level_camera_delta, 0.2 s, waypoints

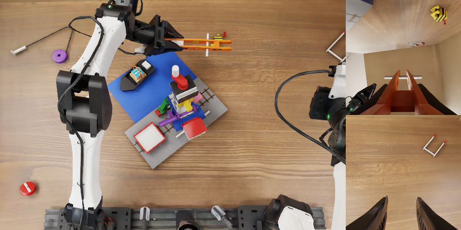R 365 653 272, 17 66 73, 98 -11 -14, 32. L 9 741 462, 89 45 -1, 6 -10 99, 27. Camera 890, -1 95 31, 100 1 0

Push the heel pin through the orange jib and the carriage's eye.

R494510505497495500499 L500514500491499497473
